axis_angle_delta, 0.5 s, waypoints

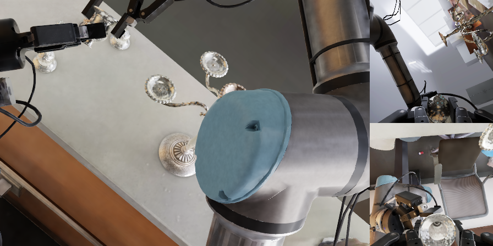R 440 0 320, -80 29 -53, -42 -89 15, 50. L 426 3 309, 39 -88 27, 55 -2 -83, 34. Camera 0 -1 847, 50 -25 -83, 15 -92 36

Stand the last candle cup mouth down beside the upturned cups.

right position: 0.0 0.0 0.0; rotation: 0.53 0.76 -0.38 0.1; gripper: 6.8
left position: -0.1 -0.1 0.0; rotation: 0.21 0.03 -0.98 0.1; gripper: 0.0
